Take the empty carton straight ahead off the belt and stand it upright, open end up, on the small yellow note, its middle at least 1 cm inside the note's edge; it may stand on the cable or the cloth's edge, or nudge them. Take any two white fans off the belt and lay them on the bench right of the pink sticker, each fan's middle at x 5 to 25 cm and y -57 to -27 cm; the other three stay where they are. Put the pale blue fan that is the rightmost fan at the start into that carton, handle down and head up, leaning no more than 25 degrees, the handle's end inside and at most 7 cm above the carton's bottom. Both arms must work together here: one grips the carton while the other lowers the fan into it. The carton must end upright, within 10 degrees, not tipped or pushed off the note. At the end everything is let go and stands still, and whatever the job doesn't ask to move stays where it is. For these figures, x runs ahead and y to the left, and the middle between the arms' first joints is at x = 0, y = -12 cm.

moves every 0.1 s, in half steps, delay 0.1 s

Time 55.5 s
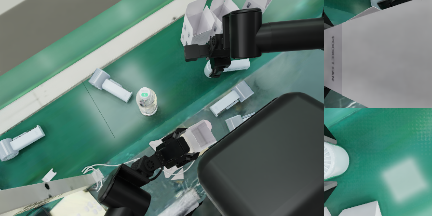C579 R541728332493600500487500599057e610636316 L521714263571557541550500413069e450651167

L500500500500500500460
R500484500
R500468500
R497450500
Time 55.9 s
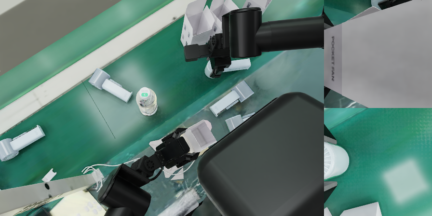C579 R541727332494600499486501599057e610635317 L521714263571557541550500413069e450651167

R496444505
R496450505
R496464505
R498472503
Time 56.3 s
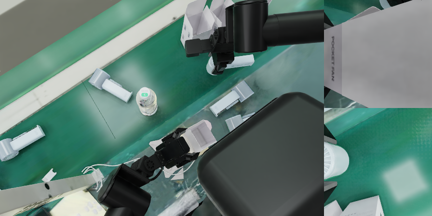C579 R541718332494600499486500599057e612632318 L521714263571557541550500413069e450651167

R499474502
R498476503
R496480502
R497482500
